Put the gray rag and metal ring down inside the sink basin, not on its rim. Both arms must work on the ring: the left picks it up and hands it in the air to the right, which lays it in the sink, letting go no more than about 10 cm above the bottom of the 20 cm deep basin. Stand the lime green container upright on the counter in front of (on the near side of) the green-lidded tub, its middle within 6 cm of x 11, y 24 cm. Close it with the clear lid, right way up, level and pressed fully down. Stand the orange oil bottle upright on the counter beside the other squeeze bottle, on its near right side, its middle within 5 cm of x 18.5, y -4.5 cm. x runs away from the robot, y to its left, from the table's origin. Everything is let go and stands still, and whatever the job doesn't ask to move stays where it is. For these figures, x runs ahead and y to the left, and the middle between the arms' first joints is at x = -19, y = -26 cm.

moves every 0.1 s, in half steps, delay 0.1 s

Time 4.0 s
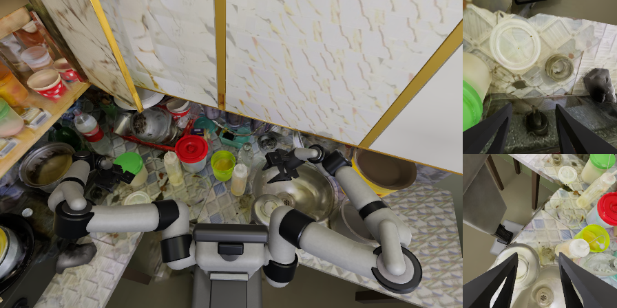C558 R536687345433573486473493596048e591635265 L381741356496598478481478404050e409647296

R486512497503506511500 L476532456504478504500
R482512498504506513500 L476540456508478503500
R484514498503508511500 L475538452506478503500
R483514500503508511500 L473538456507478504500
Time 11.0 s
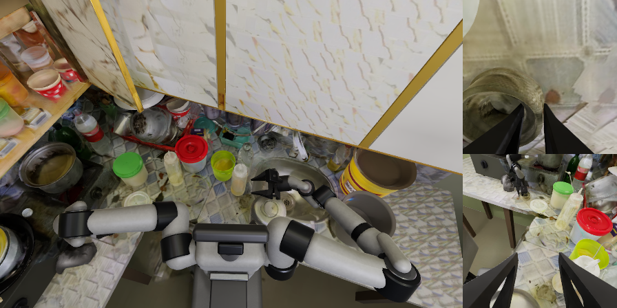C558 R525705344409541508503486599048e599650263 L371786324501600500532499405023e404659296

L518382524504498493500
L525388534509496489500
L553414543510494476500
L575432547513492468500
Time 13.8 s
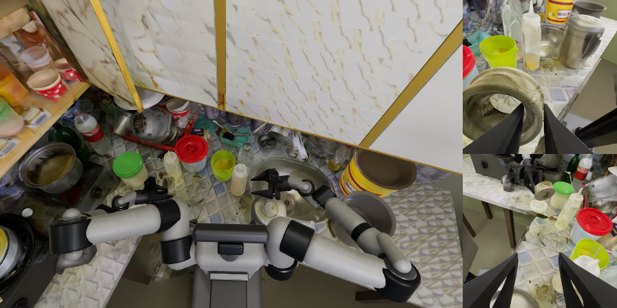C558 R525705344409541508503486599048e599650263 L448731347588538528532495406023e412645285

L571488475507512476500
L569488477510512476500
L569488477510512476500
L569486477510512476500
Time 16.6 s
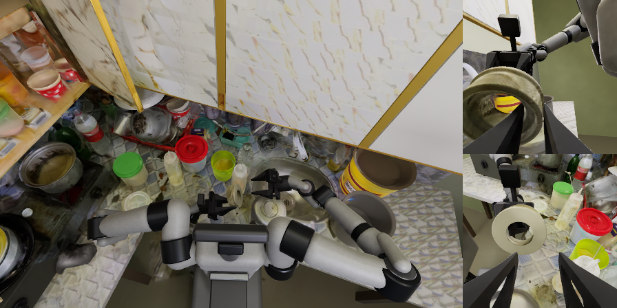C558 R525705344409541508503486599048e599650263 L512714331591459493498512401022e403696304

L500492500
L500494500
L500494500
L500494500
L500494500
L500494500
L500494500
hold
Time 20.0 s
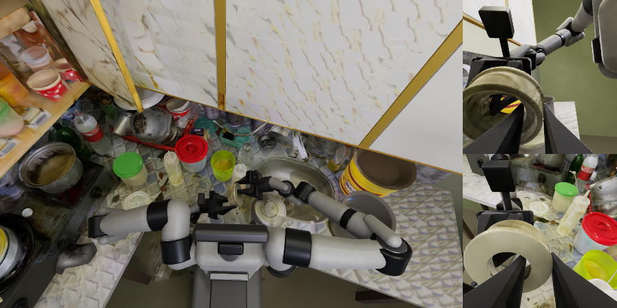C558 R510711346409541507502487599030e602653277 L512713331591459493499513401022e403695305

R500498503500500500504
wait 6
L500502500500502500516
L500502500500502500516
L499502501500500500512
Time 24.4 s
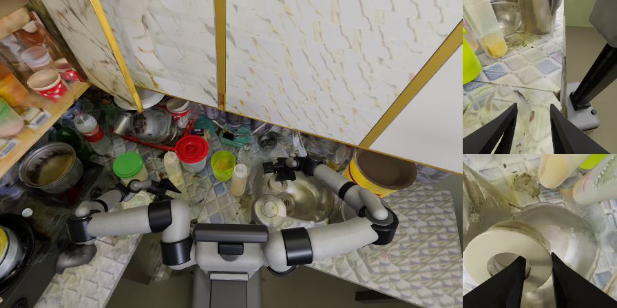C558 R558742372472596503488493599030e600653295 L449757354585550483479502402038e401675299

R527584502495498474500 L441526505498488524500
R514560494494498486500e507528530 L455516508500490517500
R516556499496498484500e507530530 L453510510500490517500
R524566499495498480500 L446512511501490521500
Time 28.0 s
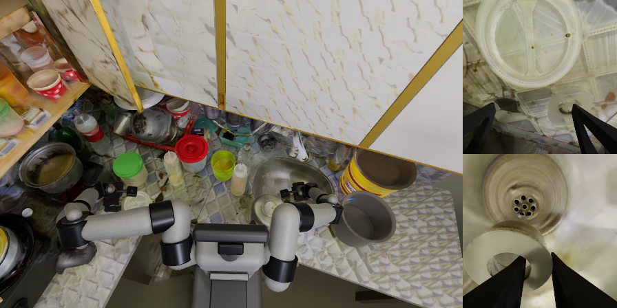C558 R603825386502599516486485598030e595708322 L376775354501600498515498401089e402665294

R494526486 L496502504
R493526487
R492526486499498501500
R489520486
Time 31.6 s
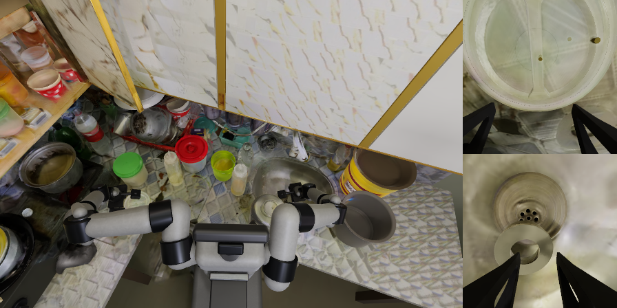C558 R598823383499599515484485598043e597705321 L376786357500600501514501401089e400673298

R461438486490500501500 L552502502
R458440486490500501500e519458479 L548498503
R458436488492500500500e519460479 L542496506
R466440483492502497500 L545496506
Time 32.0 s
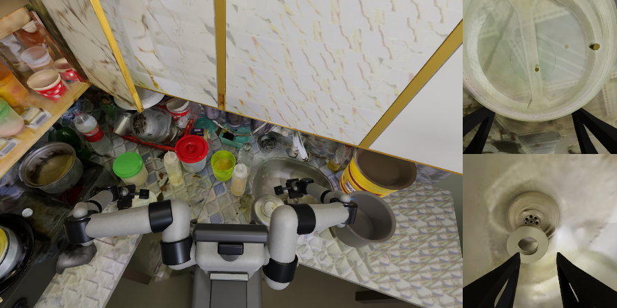C558 R590808382499599510484490598043e601693317 L386788358501600500514500401089e401673298

R486464486494500497500 L530498502
R477462489494500500500 L530498504499510499500
R472454483492500500500 L538498510499518499500
R456440484492500500500 L552500513499522499500
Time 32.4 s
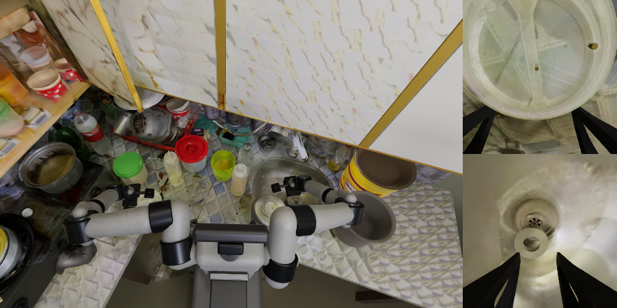C558 R585800380500600506485494599043e602687315 L391787359500600501510501401089e401672298

R475458494 L541500507499514499500
R482458490494500497500 L538502502499514499500
R480450483492500497500 L538500499497516500500
R466432486492498500500 L551500503497520500500
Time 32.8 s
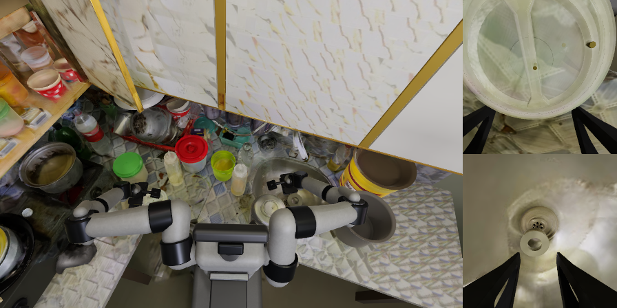C558 R579792379501600503485497599043e603682314 L398787361500600501501501400089e401673298

R480454497e507482485 L541500502499514499500
R492454494500496497500e509482480 L537500495497510494500
R492450483499494496500 L537500489496512493500
R482440473496492496500 L547500488496514490500
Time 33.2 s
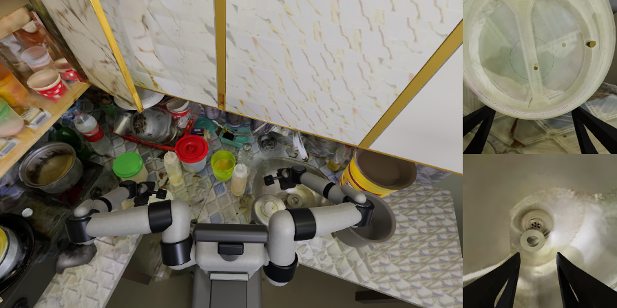C558 R573779378501600501482499598043e603676311 L406787362502600501491501400089e401674299

R484424496501492496500 L555500485496516490500
R487420498501492496500 L554500483496514490500
R490426493499494496500 L552500482497514489500
R494454491 L533500488497510491500
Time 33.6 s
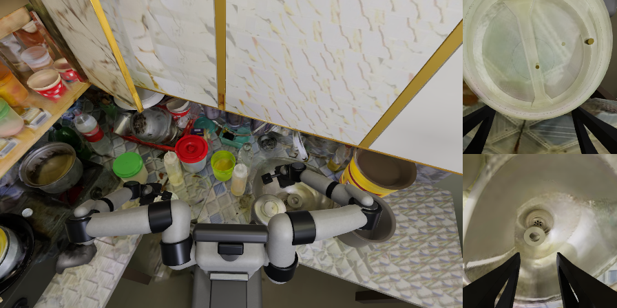C558 R570766377503600501476499597043e604669307 L415787360508600499483500402089e401674299

R487456490500494497500e504488482 L533500485496510493500
R479448484499490496500e504486479 L543498483497512491500
R473440490501488496500 L552498479497514489500
R479458481501482493500 L558500476496514487500
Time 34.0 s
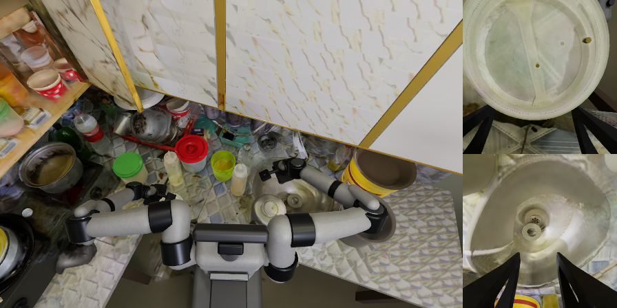C558 R565755376505600503471499596043e604665304 L421787358513599497476500403089e401674299

R477456489507470490500 L557500475496512490500
R470458487509464489500 L564500474496510490500
R468460484509464489500 L567498474497506491500
R465462484509464489500 L560498478496504493500
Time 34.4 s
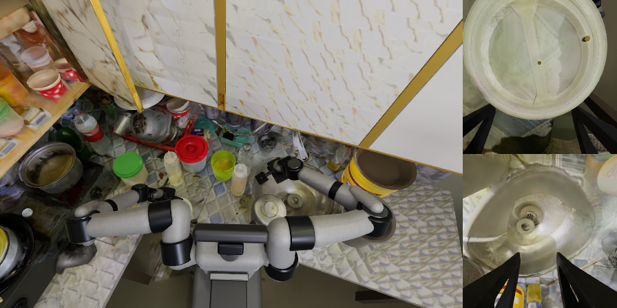C558 R560746375509599509452496588043e603661301 L433787354519598494470500405089e401674298

R462464484509464489500 L560498478496506493500
R462466484509464489500 L552498479497504494500
R462464484509464489500 L550498479e493510496
R462464484509464489500 L541498482e493510496
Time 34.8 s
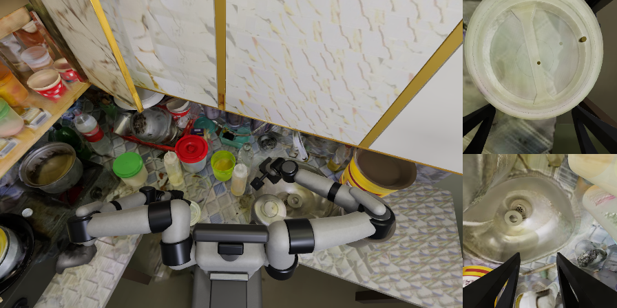C558 R551739373512597519431494572043e603658299 L443787351523597492468500405089e401675299

R462466484510464490500 L536504473
R461466483510466490500 L524508468
R461466483509466489500e486474491 L526506472
R463468486509466489500e483472491 L527508471
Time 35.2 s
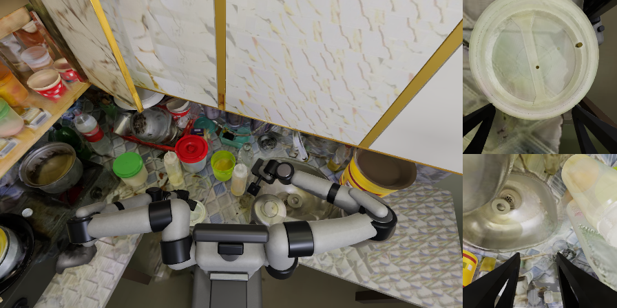C558 R544732370513595529416495553043e602656297 L449786350523597495468502405089e400677298

R465470493510470490500 L526508472
R472474497510476493500 L523508478
R482488493503486497500 L519508479
R482490493503488497500 L513508479
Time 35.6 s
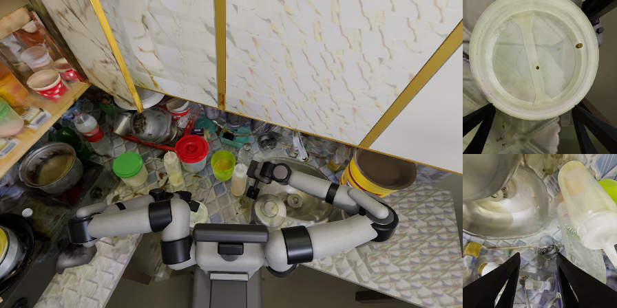C558 R539727369513592536408498538043e600652296 L452786349522597494468502405089e400677299

R483488494503486497500e484478496 L510508479
R482486493504486496500e480474494 L509508480
R487488496503490494500 L509508480
R487488498503490497500 L509508480
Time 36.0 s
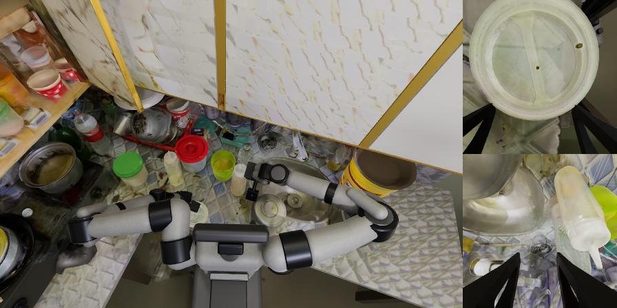C558 R536726367511592538405498531043e598649295 L453786349523597494468502405089e400678299

R490494496500490497500 L507508482e507494504
R489490497503490497500 L507508482e508494506
R490492499503492497500e485480493 L504504490
R493496499501494499500e486482494 L504506490
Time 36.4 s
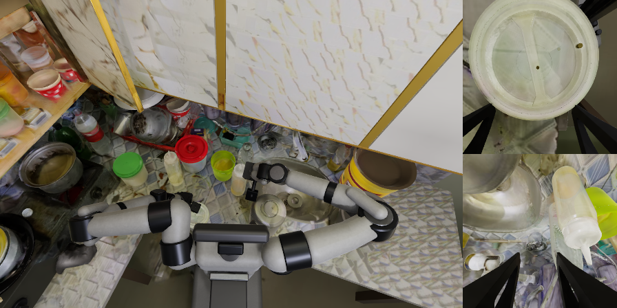C558 R534724367510591541403499525043e597648295 L453786348523597493468501405089e401677299

R499496499 L503506489
L504506487
L504506487
L503506489
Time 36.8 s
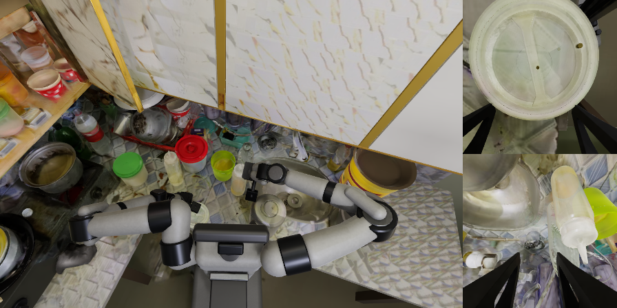C558 R533723367510591541403500524043e595646295 L453786348523597493468501405089e401677299

L504506487
L503506489
L504506487
L493466496
L482428504
L497400525501516504494
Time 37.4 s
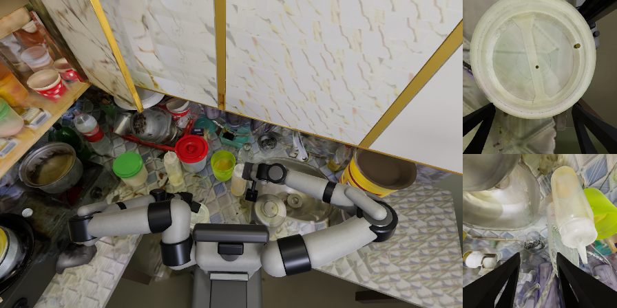C558 R533723367510591541403500523043e595646294 L453783347524597492468500405089e401675299

L522398545508528509494
L550400557510536507488
L556404557507536507488
L559414568510538507488
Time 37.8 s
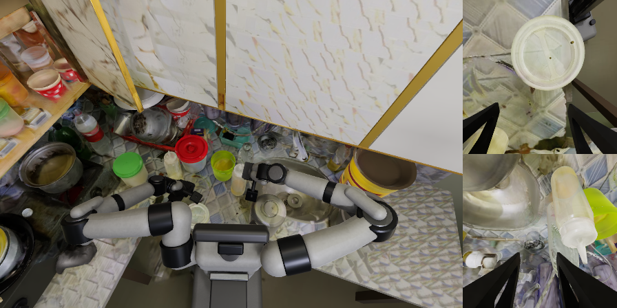C558 R533723367510591541403500523043e595646294 L456767354518598491455500411080e402668297

L564420571510540507488
L560444564507534507488
L546464561507528507488
L543476556504526507488e522522560
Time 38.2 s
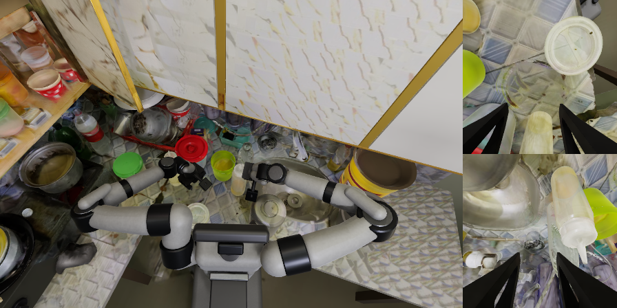C558 R533723367510591541403500523043e595646294 L468751369510599494434502425057e404672308

L531482537503518503489e519508543
L534484540504518504495
L535492544503522506500
L543494556504524507500
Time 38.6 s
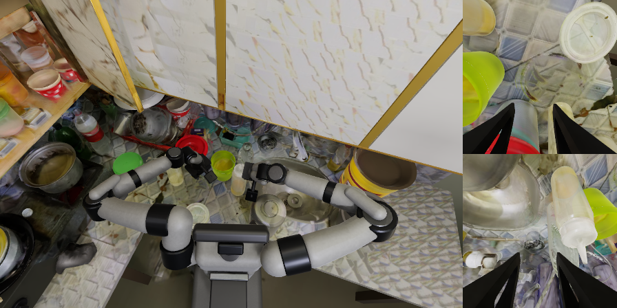C558 R533723367510591541403500523043e595646294 L474748379506600496425502434044e408676317

L534492540504518504500
L528498531503516503500
L521496530503514503500
L520498531501512504500
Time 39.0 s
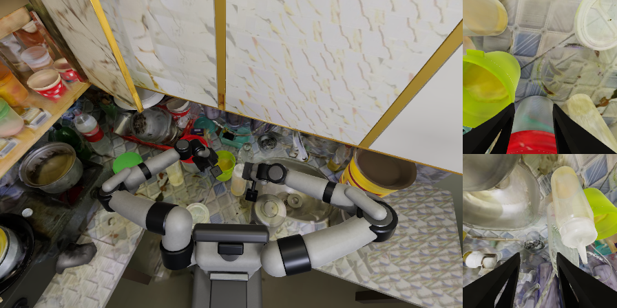C558 R533723367510591541403500523043e595646294 L480748387504600497418502443044e413681326

L518498521501512504500e524492524
L514498520503508503500e522482520
L511494514503508503500
L513494510501508501500
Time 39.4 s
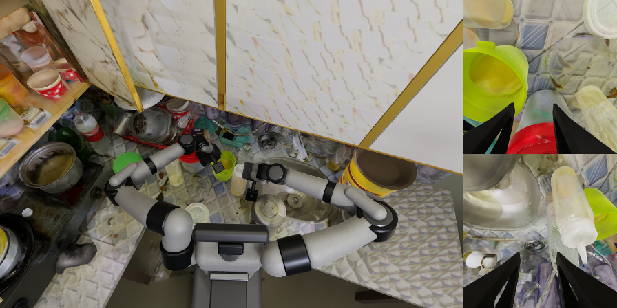C558 R533723367510591541403500523043e595646294 L482747393502600499415501447044e417682330

L510498507500508503500
L507498507500506503500
L506500509500506503500e515482510
L506498509501506501500e515476510
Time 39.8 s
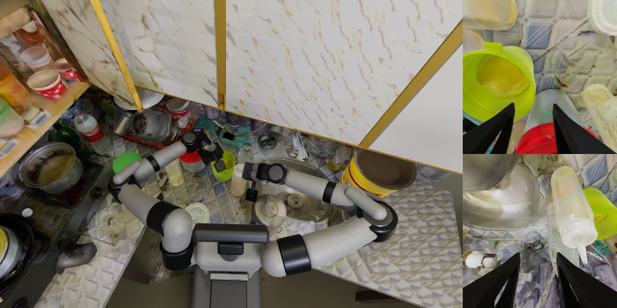C558 R533723367510591541403500523043e595646294 L485747394502600499413501450044e419682332

L504494504
L504496499
L503500494
L500502494
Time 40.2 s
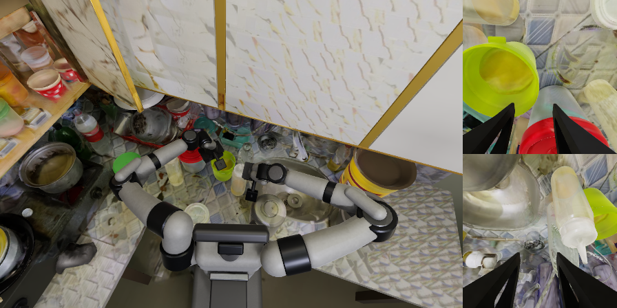C558 R533723367510591541403500523043e595646294 L485746396501600500413501451044e420679333

L500502494
L500502494
L500502494
L500502494
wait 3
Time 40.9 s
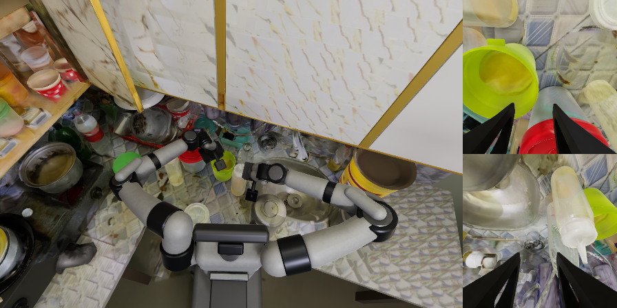C558 R533723367510591541403500523043e595646294 L485747396501600500412501452044e420679333

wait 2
L499520499
L496536499
L494538497
L496536496
L500528500
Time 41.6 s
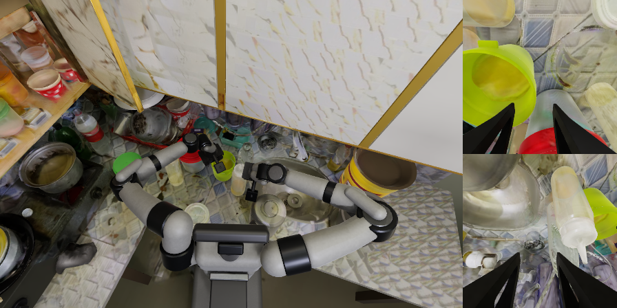C558 R533723367510591541403500523043e595646294 L484752395501600500412501452044e420681333

L501526501
L501520499
L501516499e507498504
L499516501e507496504
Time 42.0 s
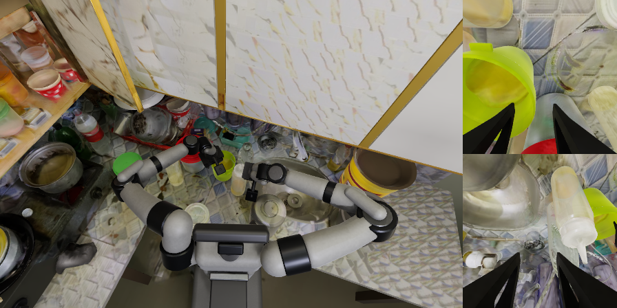C558 R533723367510591541403500523043e595646294 L485755395501600500412501452044e421683334

L500514503
L503508506
L503510503
L500512503
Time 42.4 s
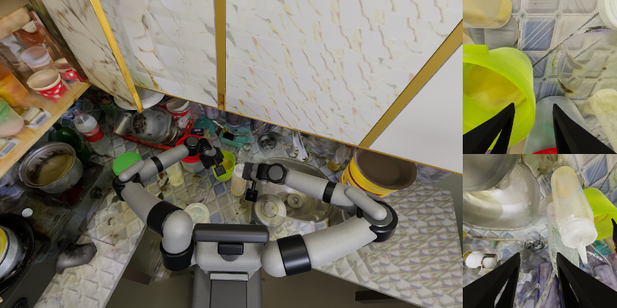C558 R533723367510591541403500523043e595646294 L485758395501600500412501452044e421682334

L500510503500500503460
L500508500499500501460
L500506497500500500470
L499504499500500500490
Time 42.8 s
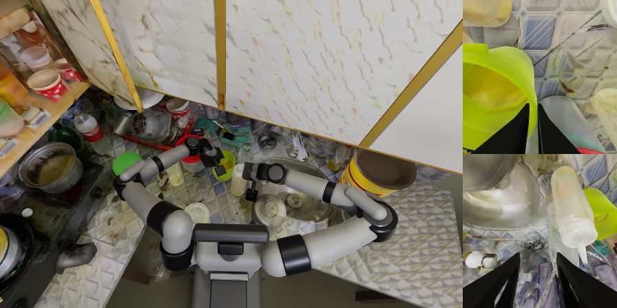C558 R533723367510591541403500523043e595646294 L485759395501600500412501452010e422683334

L499504499500500500494
L497506500499498501494
L497506500499498501494
L497504500
L499504499
L499504499
L499504499
L499504499
L499504499
L499504499
L499504499
L499504499
L499504499
hold
L489464486500498500494
L480424472500494500494
L464428457503488500494
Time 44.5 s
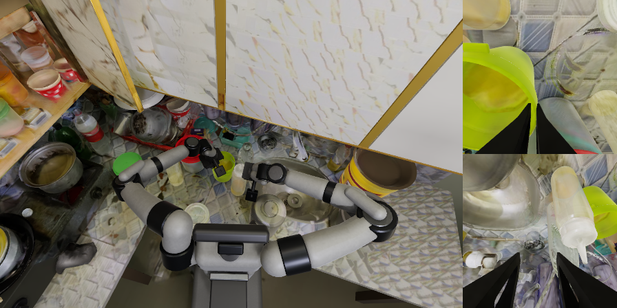C558 R533723367510591541403500523043e595646294 L484757392501600497413499451006e420681333

L456446464508482500494
L449472454506480500494
L468486467501488501494
L469482474504488499494
